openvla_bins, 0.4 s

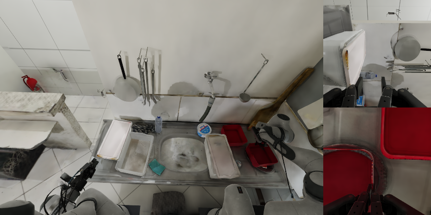R 764 293 1205, -2 67 74, -8 -74 67, 4. L -426 349 967, 42 -69 59, 1 -64 -76, 40. Camera 1162, 1 -65 -76

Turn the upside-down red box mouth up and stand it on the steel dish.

128 127 129 128 128 128 123 128 128 128 128 128 128 115
